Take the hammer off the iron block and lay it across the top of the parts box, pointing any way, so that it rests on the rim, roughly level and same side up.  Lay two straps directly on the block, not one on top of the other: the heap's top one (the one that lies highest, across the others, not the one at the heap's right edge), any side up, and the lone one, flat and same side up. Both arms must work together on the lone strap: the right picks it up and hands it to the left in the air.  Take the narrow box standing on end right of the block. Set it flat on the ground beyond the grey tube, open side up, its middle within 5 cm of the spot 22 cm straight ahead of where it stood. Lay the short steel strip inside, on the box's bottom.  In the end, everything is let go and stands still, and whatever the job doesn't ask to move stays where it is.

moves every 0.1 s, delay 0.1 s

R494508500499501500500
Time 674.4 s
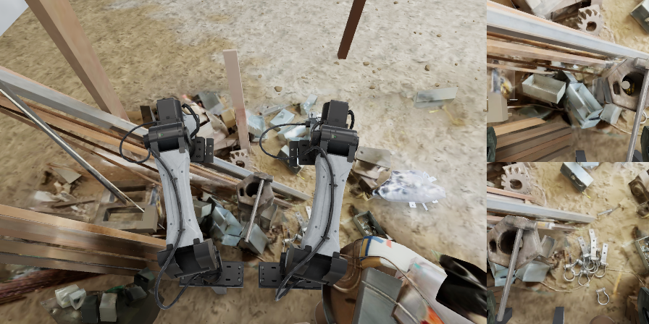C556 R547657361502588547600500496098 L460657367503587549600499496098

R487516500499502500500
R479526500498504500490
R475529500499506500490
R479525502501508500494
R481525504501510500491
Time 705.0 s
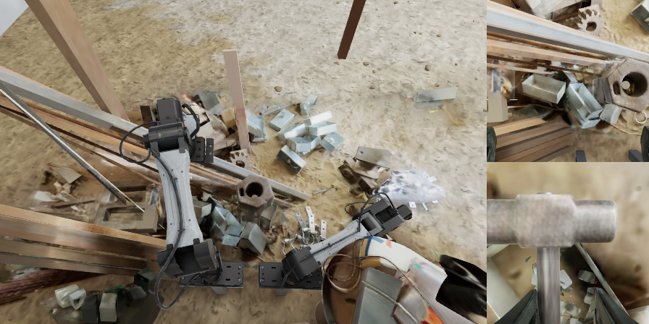C556 R650804364513592536597496476040 L460657367502587549600500496098

R484473484494500504500
R484457483494499503500
R476463476494496503506
R468477471494493502506
R458495463492491503500
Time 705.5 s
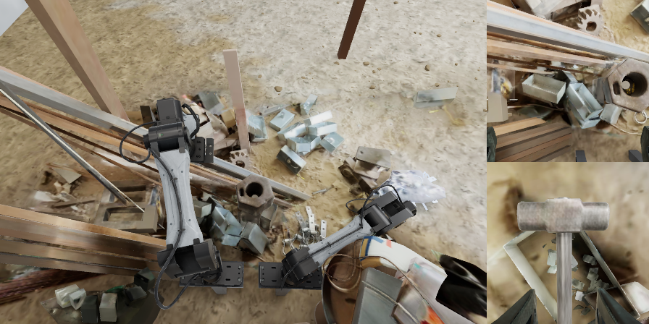C556 R645788361513592536598495479045 L460657367502587549600500496098

R450509457491490505506
R450511457492489504506
R454507460493489503500
R469503471494491501500
R470502473495491501506
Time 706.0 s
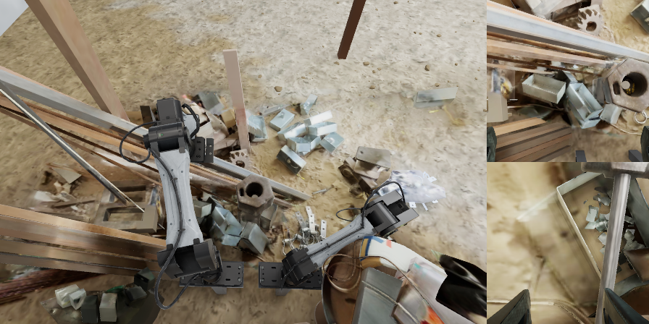C556 R630790350506595532599497488050 L460657367502587549600500496098

R466502470495490501506
R454504462493489503500
R462505468494491503500
R463505469494491503505
R462504468494490502505
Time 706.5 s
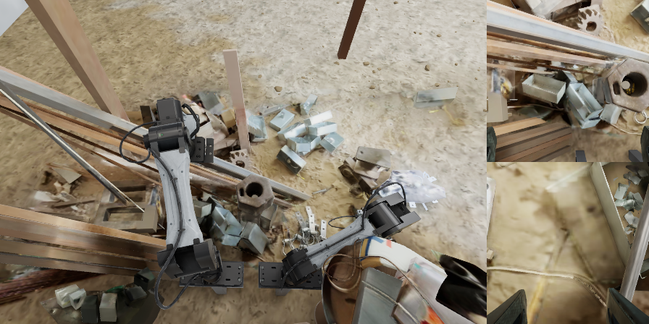C556 R620789342505595531600495499059 L460657367502587549600500496098

R453504462493489503500
R462505469493491504500
R461505469493491504505
R460504467493490503506
R450504460492489504500
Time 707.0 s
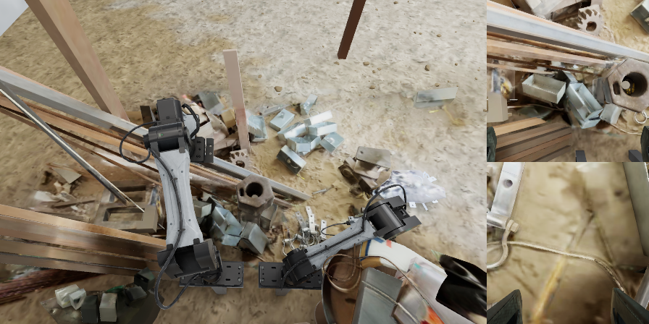C556 R609788334504595530599493509065 L460657367502587549600500496098

R458505466492491505500
R459505467492491505505
R458504466492490504505
R449503459492489504500
R456504464492491505500
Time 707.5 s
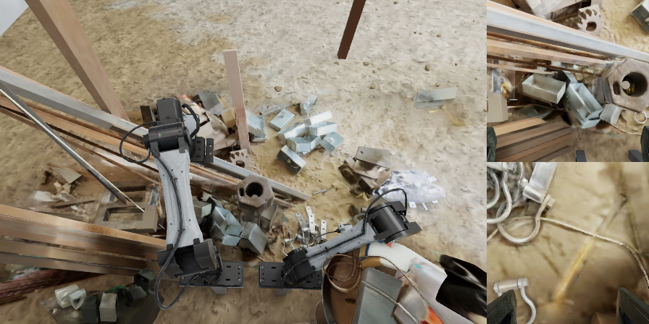C556 R598788326501596528598494518070 L460657367502587549600500496098

R458509465491490505506
R459513464491489504506
R453516460491489505500
R457525464491491507500
R465531472491493508500
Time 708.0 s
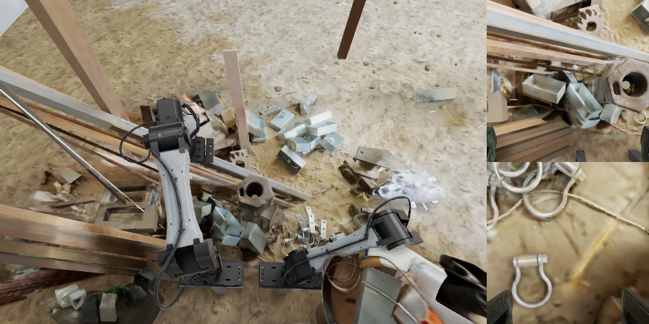C556 R592791318502597526596491526075 L460657367502587549600500496098

R472532480492494508500
R477527483493495508500
R474523482493497509500
R469518482493498510500
R465516482492498511500
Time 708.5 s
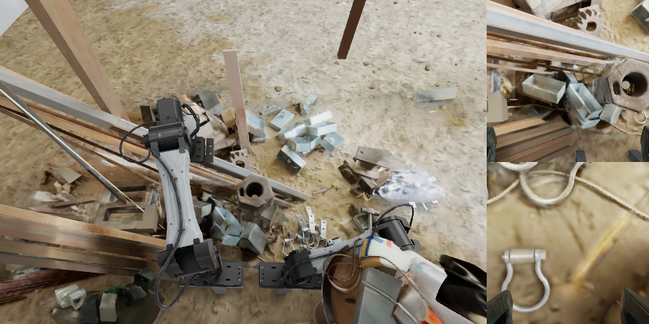C556 R596798317505597526595488529075 L460657367502587549600500496098

R464516483492498512500
R466518483492498512500
R465518483492498512500
R463518482492499512500
R460517482492499513500
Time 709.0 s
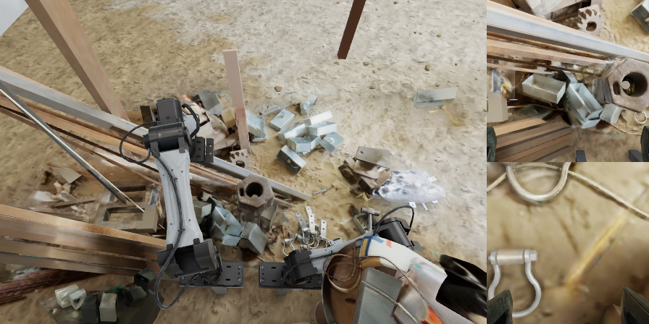C556 R598801317505597525595487530075 L460657367502587549600500496098

R461514482493499513500
R461512482493499512500
R461510482493499512500
R460510483493499512500
R459510483493499513500
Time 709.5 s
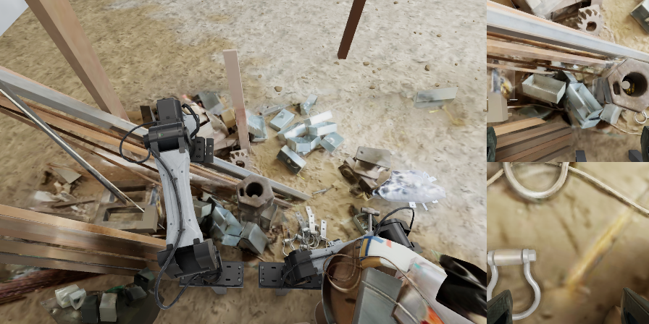C556 R598802317505597525595487530075 L460657367502587549600500496098

R459510483493499513500
R459510483493499513500
R459510483493499513500
R459510483493499513500
R464508485493499512500
R472505489495499509500
R482502493497499506500
R489501496498499503500
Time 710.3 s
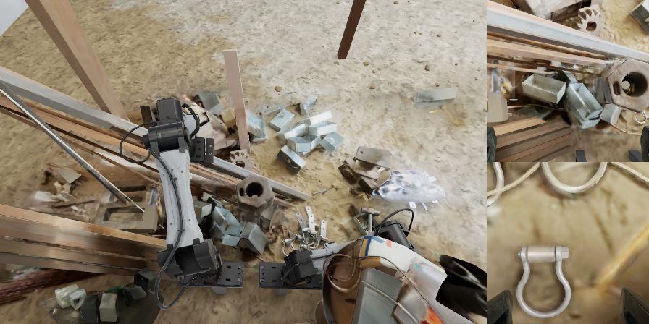C556 R591804314498598521595495531075 L460657367502587549600500496098

R491500497498499503500
R490500497498500503500
R491500497499500503500
R491500497499500503500
R491500498499500503500
R491500498499500503500
R492500498499500503500
R491500498499500503500
R491500498499500503500
R491500498499500503500
R491500498499500503500
R491500498499500503500
R492500498499500503500
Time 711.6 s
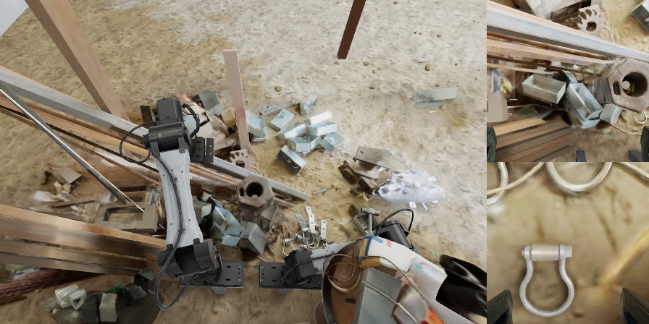C556 R590804314497598520595496531075 L460657367502587549600500496098

R494501499
R497500499
R498500500
hold
hold
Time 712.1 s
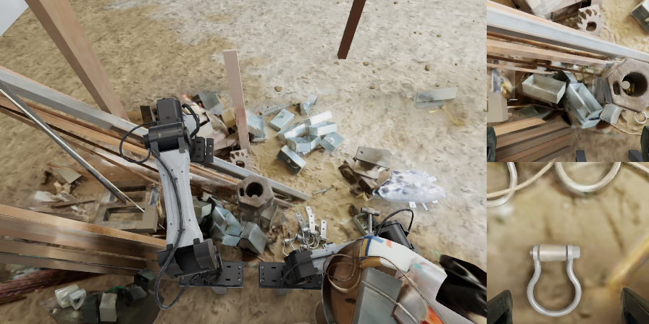C556 R589804313495598520595498531075 L460657367502587549600500496098

hold
R495511500
R491521501500501500500
R491528502
R496527504
R506521507501502496500
R512517508501502495500
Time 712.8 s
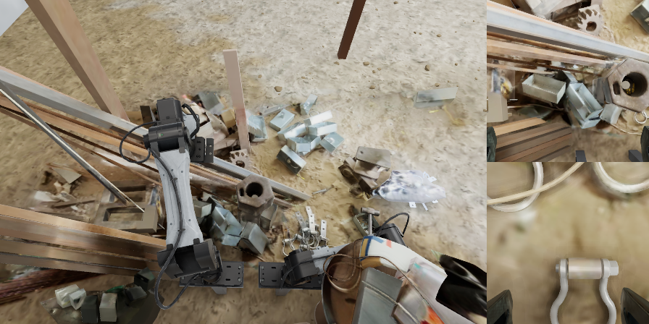C556 R583814313492598519595502531075 L460657367502587549600500496098

R511514507501502496500
R509512506501502496500
R506511505500501497500
R506509505
R507509505
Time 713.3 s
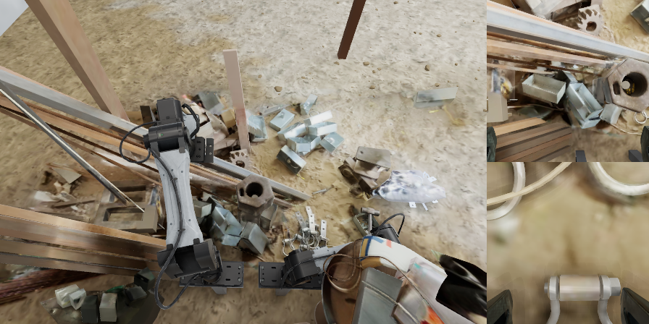C556 R583818314493598519595501530075 L460657367502587549600500496098

R507509505501501497500
R507508505501501497500
R506505504
R506503504
R506503504
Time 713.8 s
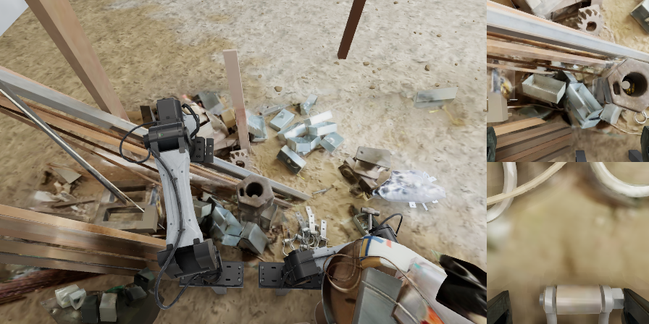C556 R584820314493598519595501530075 L460657367502587549600500496098

R506503504
R506503504
R506503504
R506503504
R506503504
R506503504
R506503504
R506503504
R506503504
R506503504
R506503504501501498460
R506503504501501498460
R503501503500501499460
R501501503500501499460
R501501503500501499460
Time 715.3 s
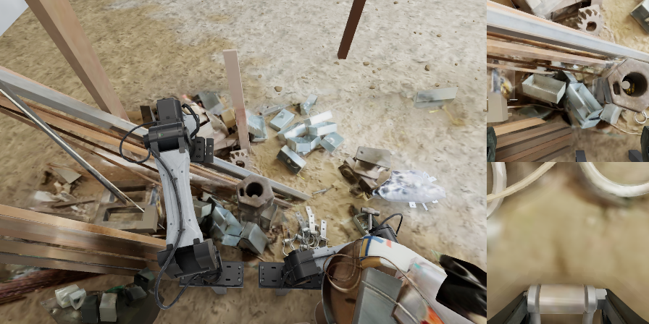C556 R585820315495598519596499530048 L460657367502587549600500496098

R501501503500501499460
R501501503
R501501503
R501501503
R501501503
R502501503
R501501503
R501501503
R501501503
R501501503
R501501503
R501501503
R501501503
R501501503
R503498498498501498490
R504495493496501498490
R505493489494501497490
R507490486492500497490
R509487483490500496490
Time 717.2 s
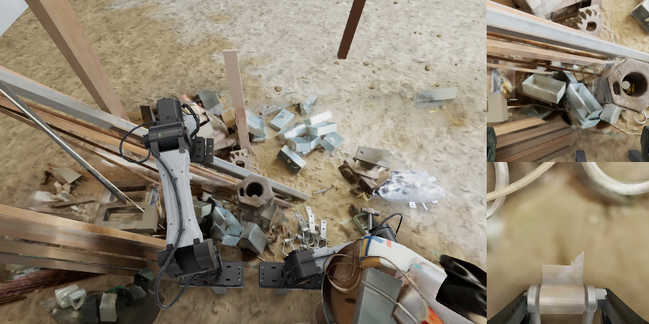C556 R584819313495599516596500529048 L460657367502587549600500496098

R512486481489500495490
R514485480488500494490
R517484480487500494490
R518481481487499493490
R519477482487499493490
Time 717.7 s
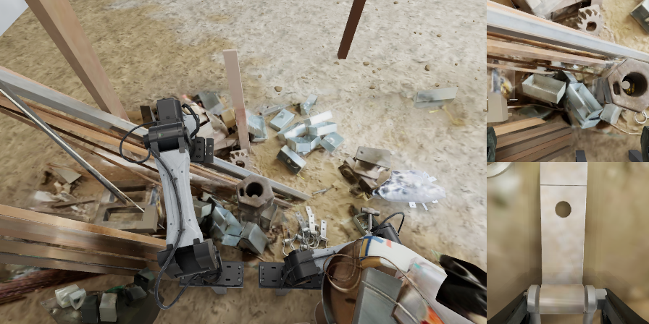C556 R585815306498600501596502529048 L460657367502587549600500496098

R516466488491500494490
R514457493495500495490
R512462498498500496490
R511462502499499497490
R508461504500498498490
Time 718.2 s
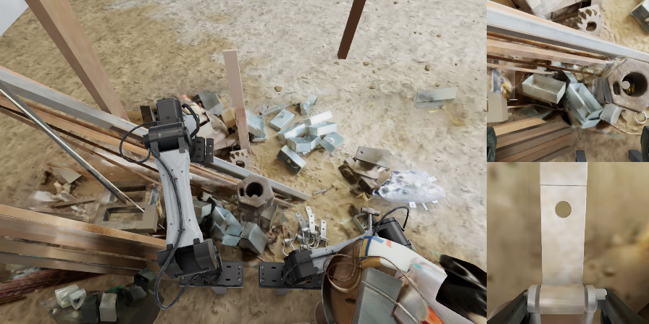C556 R587802303501600495596500529048 L460657367502587549600500496098

R504464504
R503461508501496499490 L501502500499498499500
R501461512502494499490 L502505500497497498500
R497456516502493500490 L502507501496495497500
R499467513502495499490 L502507500496496497500
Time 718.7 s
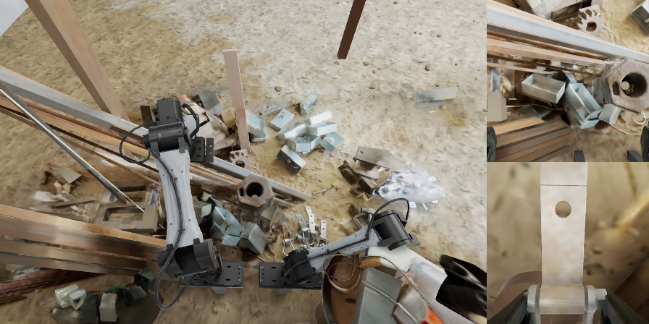C556 R586788305502600495595500533048 L460657367503588548600498498098

R498468514503494500490 L503511500494495496500
R495466515504494501490 L504513500492493495500
R492457519504493501490 L506516500491491493500
R496464518504494500490 L505514500492492494500
R494465518504494501490 L505514499491491494492
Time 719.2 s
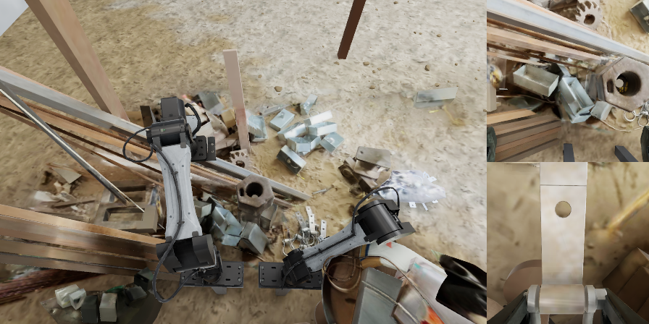C556 R584773310503600497591499541048 L462661368504591542600492506097

R492465517504494502490 L506516498490490493492
R488458518504493503490 L507519498489489492500
R491465516504495502490 L505515498491491493500
R490465515504495503490 L506516498490491493500
R486464515504495504490 L508518497489490492500
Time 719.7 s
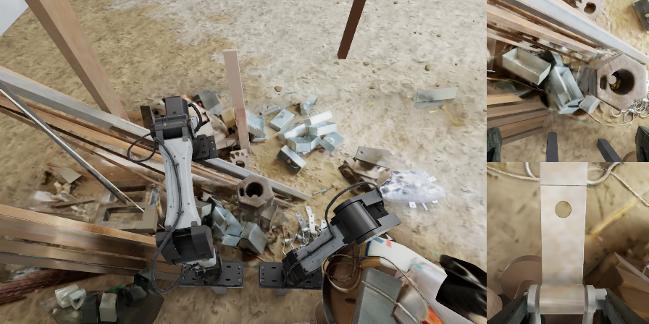C556 R581760315502600500587498549048 L463666368506594534597487518091

R485458518504493504490 L510520498488489491500
R490465517504495502490 L509517497490492492500
R491464517504495503490 L509517497489491492493
R491462517504495503490 L509518496489491491493
R491455520505494502490 L510520497487489490500
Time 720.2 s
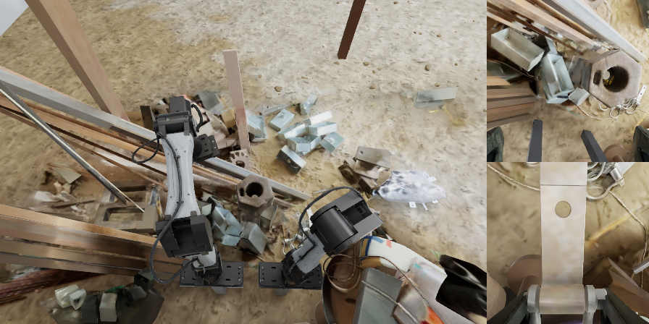C556 R577749319500600502583500556048 L465670369510596527594482529085

R494462518505495501490 L509517496489491492500
R490462518505495502490 L510518495489491492500
R486461518504495503490 L510518495489491491500
R485455521505494502490 L511520495487490490500
R490461519506496501490 L510518496488492492500
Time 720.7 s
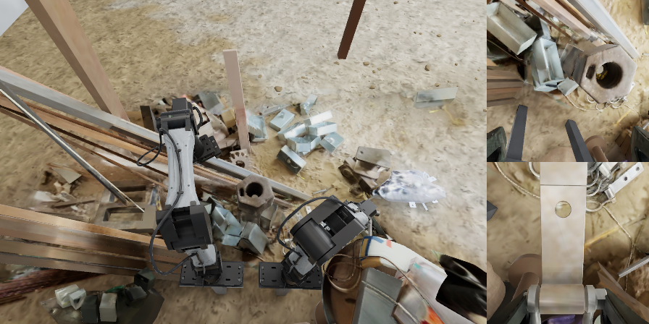C556 R574733326499600505577497564048 L467676370516597518588478543085

R486464519505496502490 L510518495488491491492
R479465520505494503490 L510518495488490491492
R475460524506493502490 L511519495487489490500
R482465522507495501490 L509517496489491492500
R478469521507496502490 L509517495488491492500
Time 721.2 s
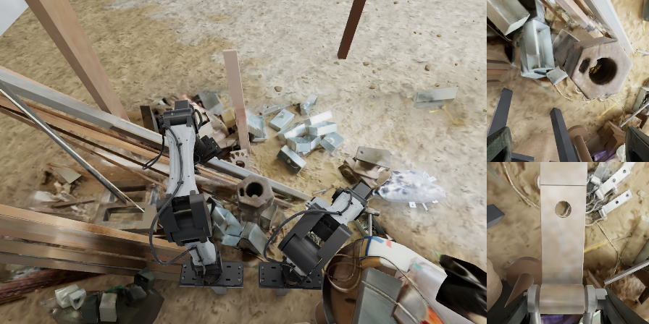C556 R567723333497600508570497572048 L470681370523597510580476554078

R472473522506495502490 L509517495488490491500
R465471526507493502490 L510519496487489490500
R474473523508496501490 L508517495488491491500
R473477523508498501490 L509516496488491491493
R469482523508497502490 L509516496488490491493
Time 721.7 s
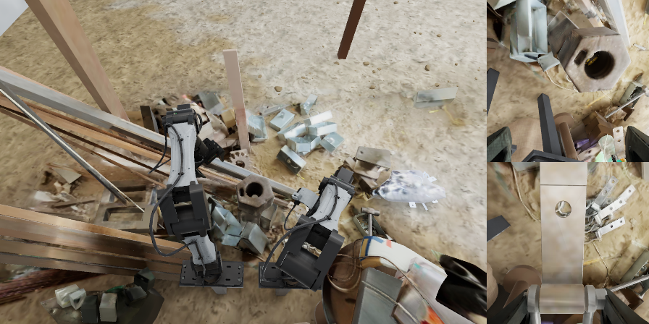C556 R557717338494599509562497578048 L472685370529596504574475563075

R462483527508495502490 L509518496487488490500
R470484524508498502490 L507516495488490492500
R470486525509499502490 L507516496488490492500
R467488526510499502490 L508516496488489491495
R461490529511497501490 L509518496487488490495
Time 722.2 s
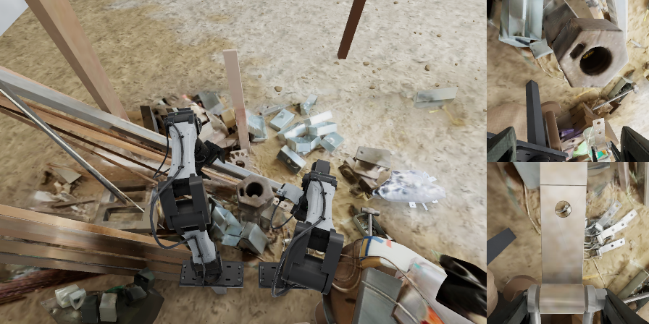C556 R543717343492599508554498584048 L475690371536593498564477573069

R469490527511499501490 L507515495488490491500
R470493528511500502490 L508515496488490491500
R468495529510500502490 L508515496488489491500
R461497531510498502490 L509517495486488490500
R468496529510499502490 L508515495488490491500
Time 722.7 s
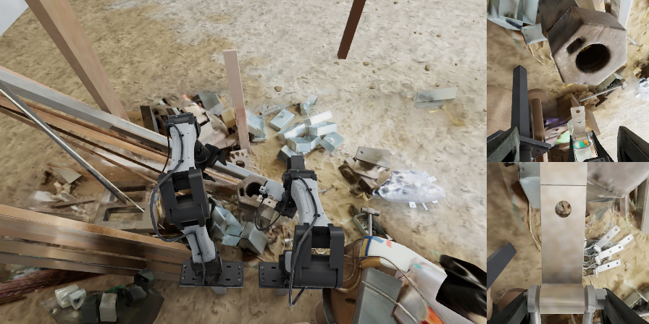C556 R528718348490599509546496589048 L477695371544589493554480582067

R472493530511500502490 L510516495489491492494
R474491530511501502490 L511517494490492493494
R473491531511500502490 L512518493490492493500
R474490530511499503490 L512517494490493493500
R478489529511500503490 L510515495491494494500
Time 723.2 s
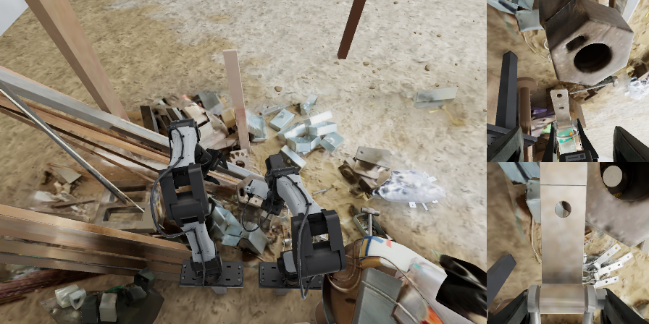C556 R519720352489599510541495591048 L479701371550586491545483588062

R484487526511501503490 L508510495493496495500
R485487525511501503490 L509510494493497496500
R486487524510501503490 L509509493494498497500
R485488524510500503490 L510510492494498497500
R485488525510500503490 L510511491494499497500
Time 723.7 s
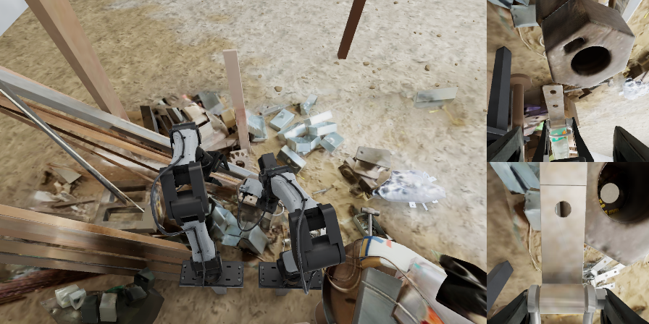C556 R515721354489599511540494591048 L481704372552585492541483589062

R484487524510500503490 L510510492494499497500
R484487524510500503490 L510509492494499497500
R486486523510500504490 L509506492494499497500
R490486522510501504490 L508505492494499497500
R492486521509501504490 L506503492494499498500
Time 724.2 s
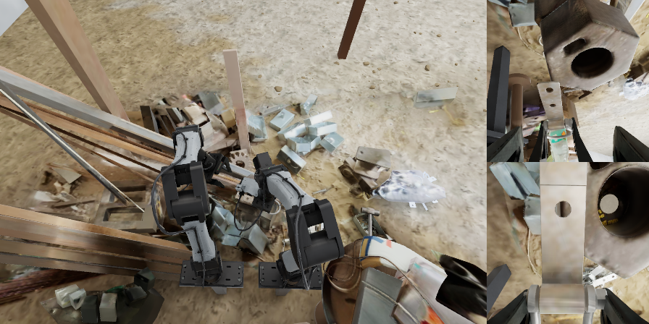C556 R513721355489599512539493592048 L482706372553585492541483590062

R492486520509501504490 L506503491494499498500
R492486520509501503490 L506503491494500498500
R492486520509501503490 L505503490494500498500
R492486520509501503490 L505503490494500498500
R492486520509501504490 L505503490494500498500
R492486520509501504490 L505503490494500498500
R492486520509501504490 L505503490494500498500
R492486520509501504490 L505503490494500498500
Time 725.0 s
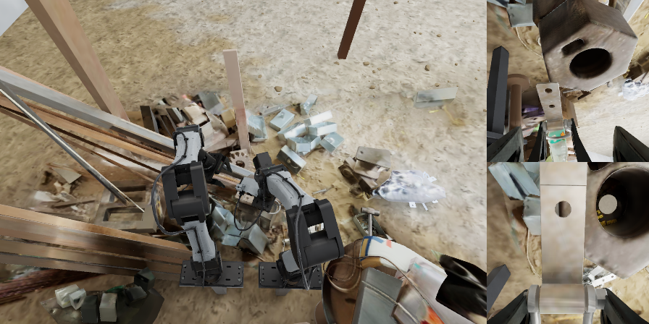C556 R513721355489599513539492592048 L482706371553585491541484590062

R492486520509501504490 L505502491494500498500
R492488518508501503490 L504501493495499498500
R494491512506501502490 L502501494496499498500
R496495505503500502490 L501501495497499499500
R498497502 L501500496497500499500
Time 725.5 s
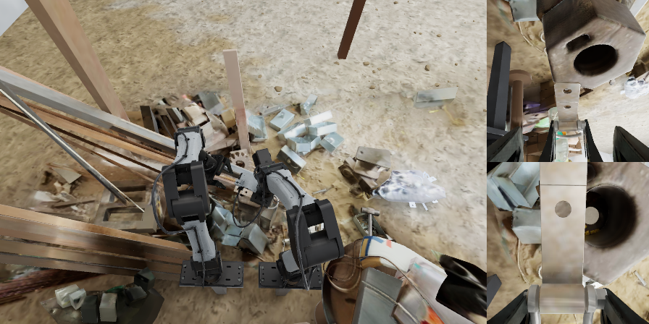C556 R512719360487597519540488591048 L483707370554584489541485590062

R498497501 L501500497
R498497501 L501500497
R498497501 L501500498
R498497501 L501499498
R498497501 L501499498
R498497501 L501499498
R498497501 L501499498
R498497501 L500499498
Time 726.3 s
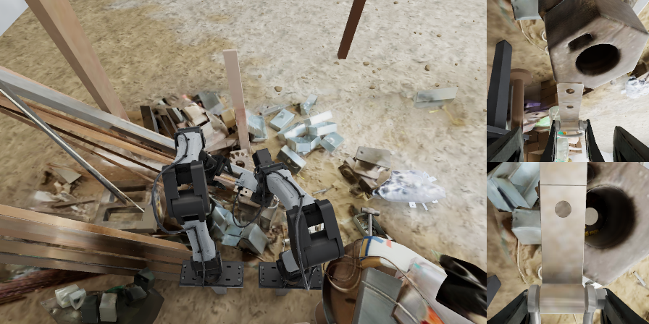C556 R511718360487597519540487591048 L483707370554584488541487590062

R499498501
hold
hold
hold
hold
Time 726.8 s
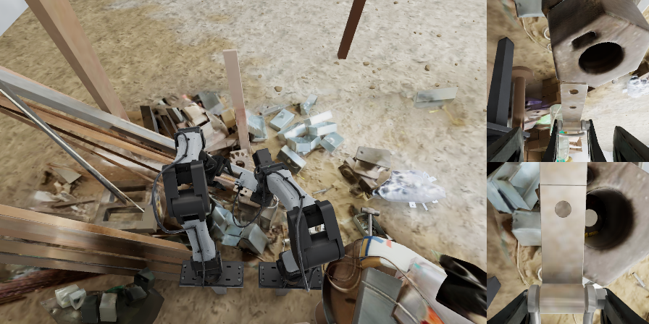C556 R511718360487597519540487591048 L483707369554583487541488591062

hold
L500499502
hold
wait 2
L504506502500500499495
L508513503499501498495
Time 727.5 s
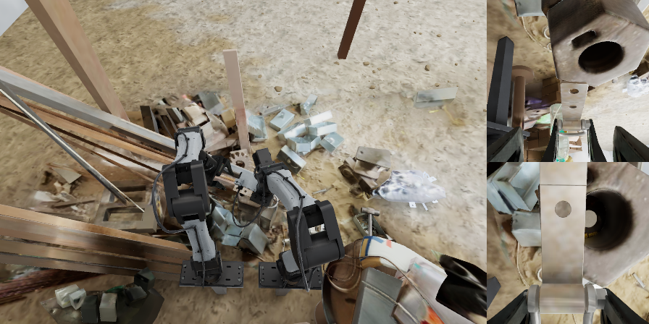C556 R511718360486597520540487591048 L484707369554583487541488591058

L512521503499501497492
L514525503499501497494
L512522501
L510519501
L509516501
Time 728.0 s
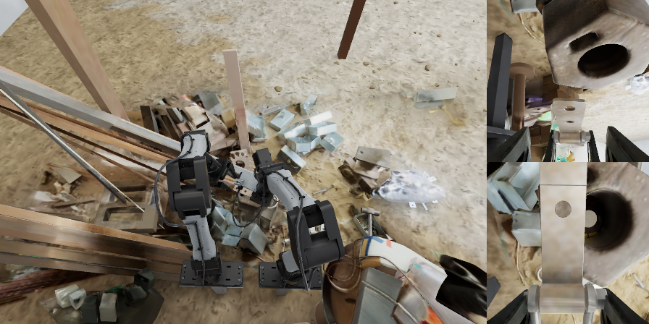C556 R511718360486597520540487591048 L488713370556581484542488590052

L508515500
L507513500
L506512500
L506512499
L506513498
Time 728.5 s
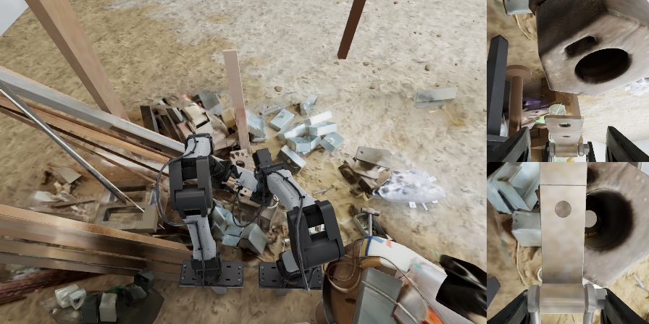C556 R511718360486597520540487591048 L490717370557581485542487590052

L507513497
L505511498
L503508499
L502506499
L501505498
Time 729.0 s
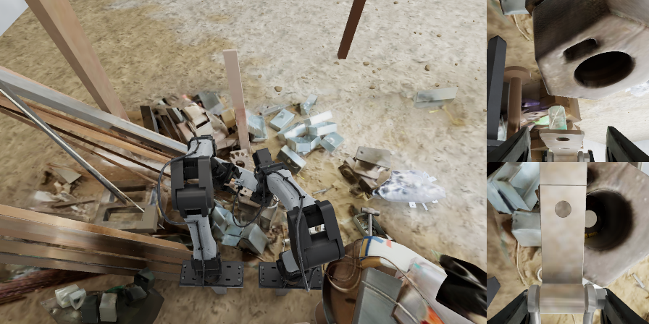C556 R511718360486597520540487591048 L492719370557581485542487590052

L501505497
L501505497
L501505497
L501505497
L501505497
L501505497
L501504497
L501503499
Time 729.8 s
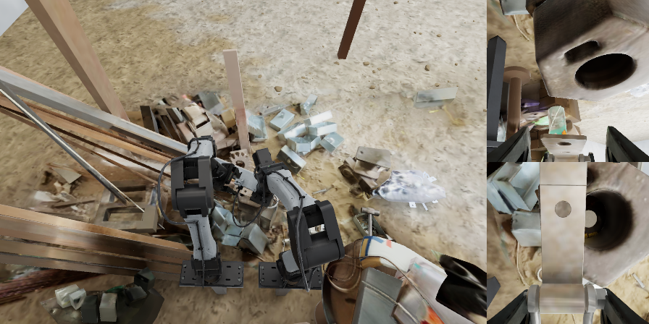C556 R511718360486597520540487591048 L492720369557581485541488590052

hold
hold
hold
hold
hold
L500500499499500499460
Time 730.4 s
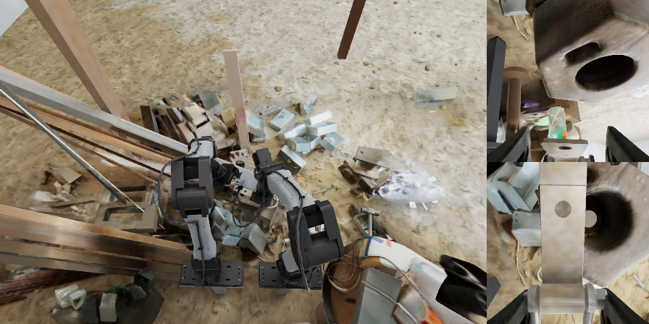C556 R511718360486597520540487591048 L492720369557581485541488590052

L500500499499500499460
L500500500500500499467
L500499500500500499476
L500499500500500499476
L500499500500500500476
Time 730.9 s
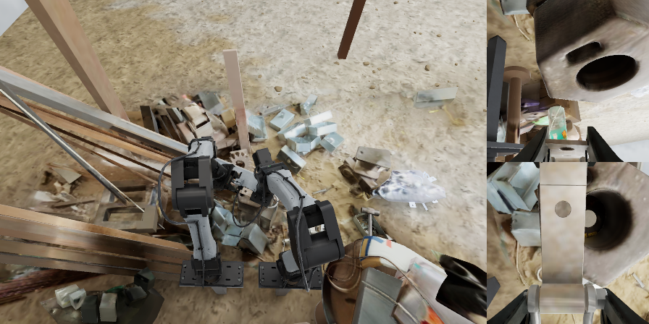C556 R511718360486597520540487591048 L492720369557581485541488590026

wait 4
R499500499500500500519
R499500499500500500519
R500500500500500500517
R501502499
R501504498
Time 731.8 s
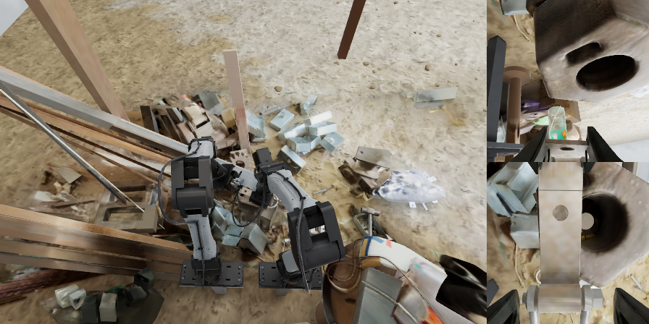C556 R511717361485597521540486591065 L492720369557581485541488590026

R502504497
R502504497
R502504497
R502504497
R502504497
R502504497
R502504497
R502504497
R502504497
R502504497
R502504497
R502504497
R502504497
R502503497
R502503497
R501502498
R501502498
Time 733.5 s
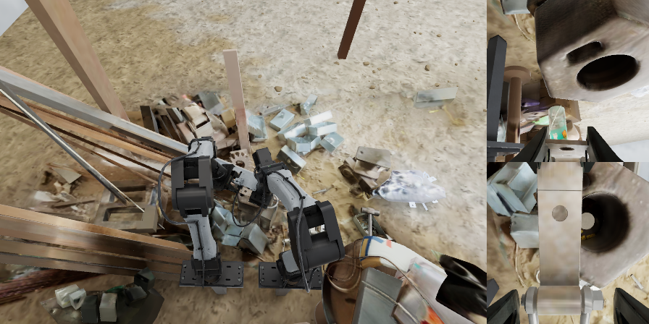C556 R511718360486597520540487591065 L492720369557581485541488590026

R501501498
R501501498
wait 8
R501490498
R503479496
R512468495501503500500
R520458497502505501500
